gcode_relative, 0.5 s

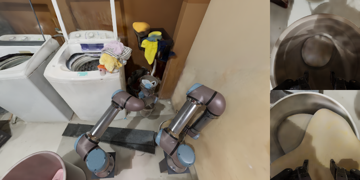R 356 -460 227, 0 0 -100, 100 -10 0, 49. L 689 -142 272, -9 1 -100, -24 -97 2, 49. Camera -122 58 1420, 68 -4 -73, -5 -100 1

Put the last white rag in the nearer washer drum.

T1 G91 G1 X-0.1 Y-0.3 Z-11.0 A0.0 B0.0 C0.0 S50.4
T2 G91 G1 X-0.1 Y-0.2 Z-111.2 A0.0 B0.0 C0.0 S49.7
